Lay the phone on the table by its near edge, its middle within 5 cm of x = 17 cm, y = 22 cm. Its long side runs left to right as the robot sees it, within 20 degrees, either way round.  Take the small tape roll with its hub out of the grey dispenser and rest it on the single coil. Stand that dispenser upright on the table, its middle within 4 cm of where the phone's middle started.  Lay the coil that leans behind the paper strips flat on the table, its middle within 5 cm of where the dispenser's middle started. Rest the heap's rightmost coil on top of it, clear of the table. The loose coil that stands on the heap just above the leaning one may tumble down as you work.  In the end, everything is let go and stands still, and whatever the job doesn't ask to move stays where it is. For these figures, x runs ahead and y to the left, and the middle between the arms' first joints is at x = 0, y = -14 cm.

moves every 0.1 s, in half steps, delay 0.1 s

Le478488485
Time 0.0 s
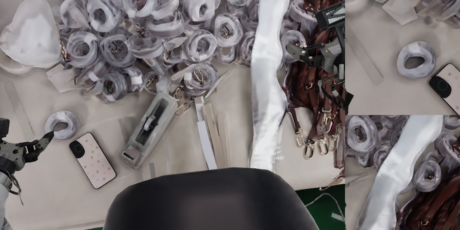C579 R578681333470560574593499538121e624680222 L413707287513556582599499484120e432694167

Le453472474
L502504498e441464469
L502506496e443460471
L502506496e443458473
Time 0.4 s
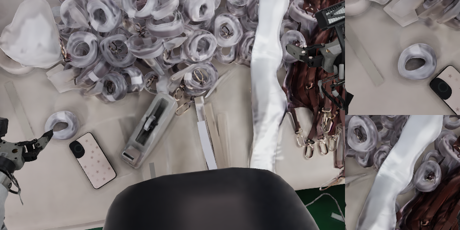C579 R578681333470560574593499538121e624680222 L412706288513555582599499485120e425690163

L502506496e442454477
Le436446478
Le432440480
Le429434484
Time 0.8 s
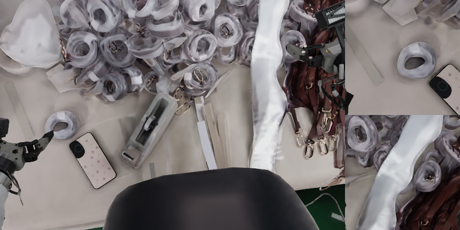C579 R578681333470560574593499538121e624680222 L412706287513556582599499484120e415682159

Le429430487
Le429426491
Le430424498
Le433422502
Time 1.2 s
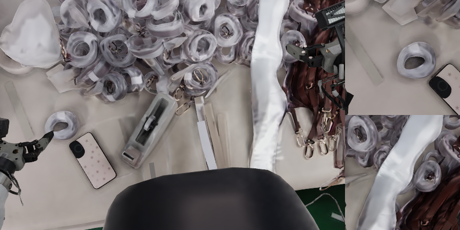C579 R578681333470560574593499538121e624680222 L413706287514556582599499484120e405672157

Le435420508
Le436418512
Le440418517
Le443416521
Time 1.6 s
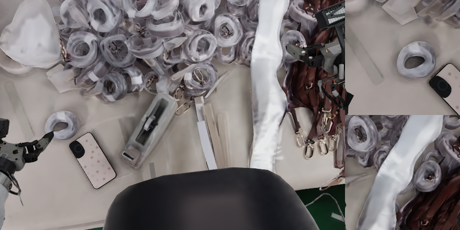C579 R578681333470560574593499538121e624680222 L412706287513556582599499484120e397662157

Le446416528
Le450416532
L504500502e453416537
L504500502e457416541
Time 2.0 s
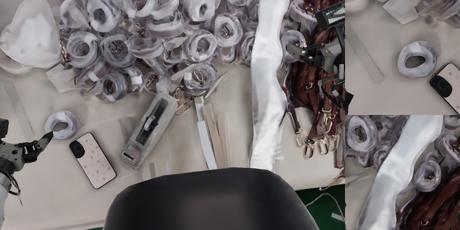C579 R578681333470560574593499538121e624680222 L412706287513556582599499485120e388649161

L506502503e463420544
L508502503
L508502503
L507498505
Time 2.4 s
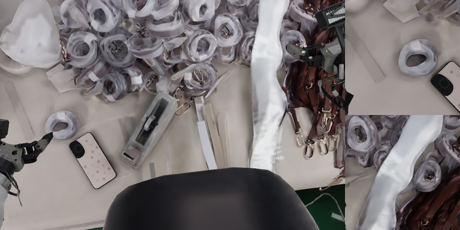C579 R578681333470560574593499538121e624680222 L412707286513557581599500484120e384639165

L505498505
L504498502
hold
hold
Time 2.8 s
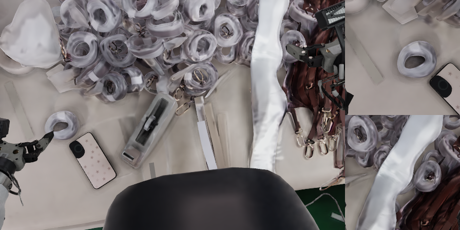C579 R578681333470560574593499538121e624680222 L412707287513556582599499484120e383638167

hold
hold
hold
hold
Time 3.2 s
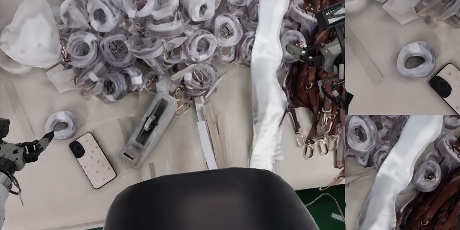C579 R578681333470560574593499538121e624680222 L412707287513556582599499484120e382637168

L517516492488488497500
L532530482476476495500
L551536476473476493500
L551534478473478493500e473498573
L549536478470478494500e472486597
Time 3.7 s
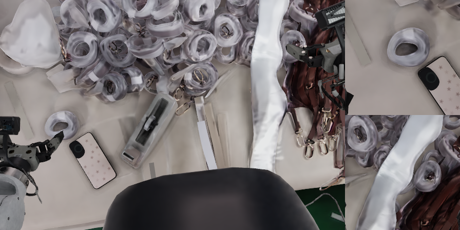C579 R578681333470560574593499538121e624680222 L418712283502568573600495502120e379636177

L547534479472476495500
L547532479472476495500
L543534479472478497500
L543536479472476499500e517470643
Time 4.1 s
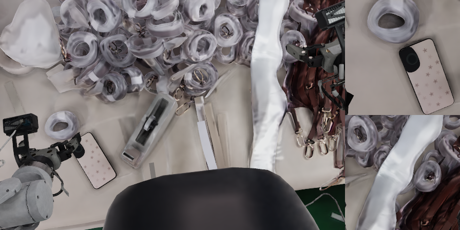C579 R578681333470560574593499538121e624680222 L426719278494582557597491523120e375629201

L547538479470476496500e530482637
L545536481472476495500e533492615
L536528486478480497500e532498588
L527522493484486498500
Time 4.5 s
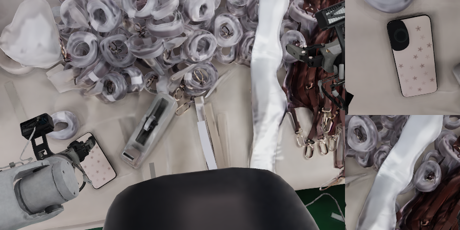C579 R578681333470560574593499538121e624680222 L434726274488591540591494540120e379625223

L514512498492492499500
L510510499494492499500
L513512495490492499500e525478541
L512512497492492497500e529468546
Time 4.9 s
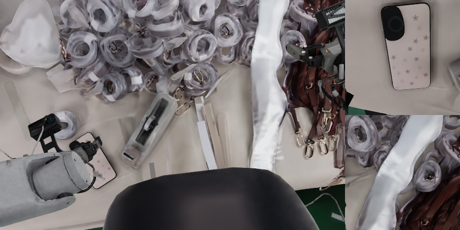C579 R578681333470560574593499538121e624680222 L438729271487595529587497549120e383626232

L504506502496494502500
L502506500494494501500
L506506499494494499500
L506508499496494500500e528472532
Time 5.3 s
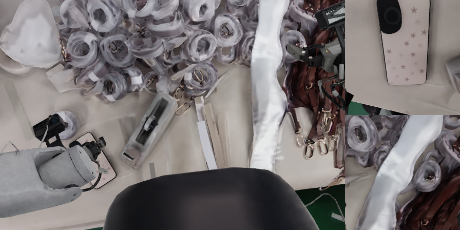C579 R578681333470560574593499538121e624680222 L440731271486596524585499553120e388622239

L506508499496494500500e534464536
L496502503
L496500503
hold
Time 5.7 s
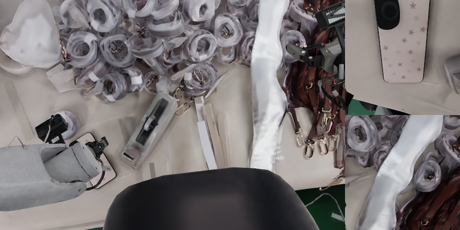C579 R578681333470560574593499538121e624680222 L442732270486597521583500555120e392619244

hold
L498524502489500493491
L498546502480500485491
L489554505476498485485e521496525
L492550503475498487489e532490532
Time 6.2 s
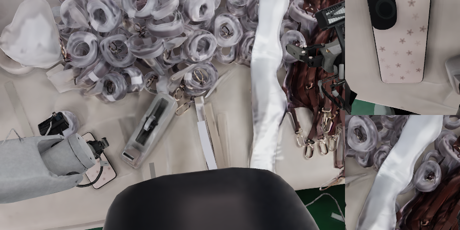C579 R578681333470560574593499538121e624680222 L443738270494599511583499555111e392620245

L487528509487500494493
L489524507
L496528500
L498528498498500500500e523502523
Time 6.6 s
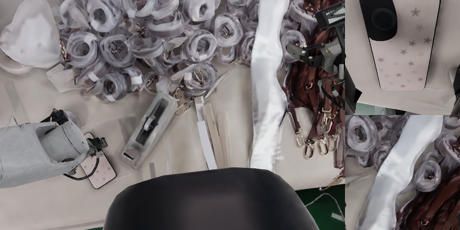C579 R578681333470560574593499538121e624680222 L442744271498600503583500555103e396619249

L498522500e525496523
L494516501
L494514501498500500500
L496514498
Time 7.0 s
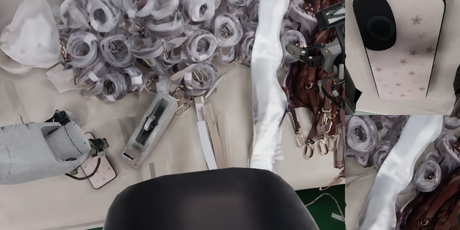C579 R578681333470560574593499538121e624680222 L442748271499600502583500555103e400620252

L496514500
L498514500e514500514
L498510502e516496514
L496504502498500502460
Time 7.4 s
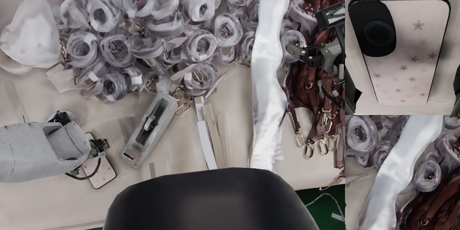C579 R578681333470560574593499538121e624680222 L442750270500600501583500555103e401621254

L496500502498500500460
L496500502500500500460
L498500502502500500460
L498500502502500500460
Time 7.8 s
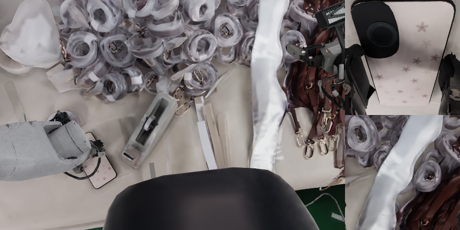C579 R578681333470560574593499538121e624680222 L441751270500600500583501555072e402620255

L498500502500500500460
hold
hold
hold
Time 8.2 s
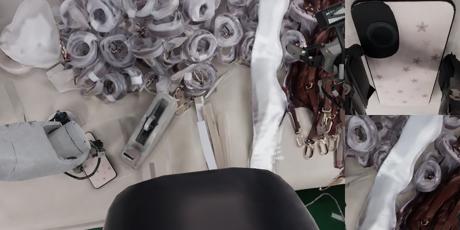C579 R578681333470560574593499538121e624680222 L441751270500600500583500555072e402620254

hold
L499472492500512500490
L502444484500522500490
L506432487500530500490
L505436495500536500490
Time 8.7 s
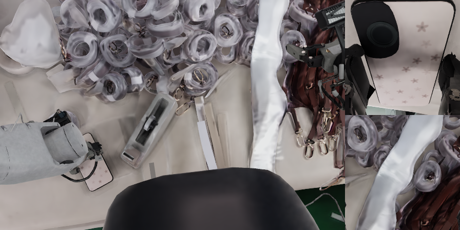C579 R578681333470560574593499538121e624680222 L441744269499600500589501546072e402614252

L497446494500538500490
L491454489500538500490
L483468476500536500490
L475476471500536500490e493466473
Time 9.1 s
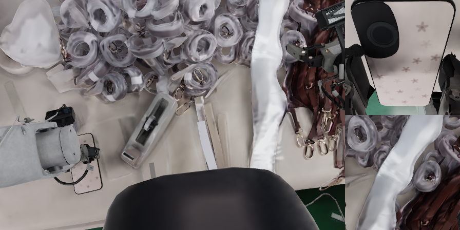C579 R578681333470560574593499538121e624680222 L439734268499600501598500520072e403604249

L467486460498536500490
L463494457498536500490
L460498451496536500490
L460498451498536500490
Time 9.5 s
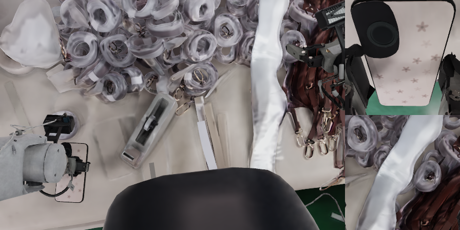C579 R578681333470560574593499538121e624680222 L432732261500600502600500492072e402598244

L457498453498536502490
L457498453498536502490
L457498455498536502490
L457498453498536500490
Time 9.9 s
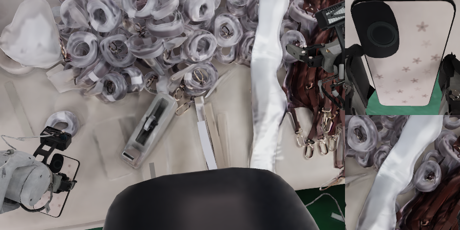C579 R578681333470560574593499538121e624680222 L424732253500600502594501465072e403593241

L457500453498536500490e501486488
L458500451498536502490e501488490
L461500453498536500490
L461500453498536500490
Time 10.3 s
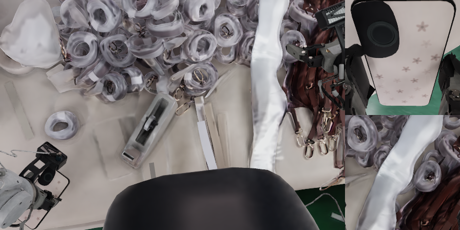C579 R578681333470560574593499538121e624680222 L415732245501600502580500440072e404591240

L463508459498534502490
L470516464498534502490
L479530473498536502490
L484540480498536502490
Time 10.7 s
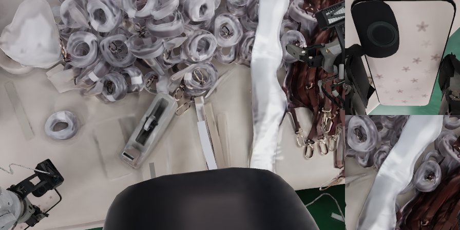C579 R578681333470560574593499538121e624680222 L409734238501600502562501421072e405592243

L493548487498534500490
L501546494498530500490
L504538497498524500490
L504522497498512500490e495524511
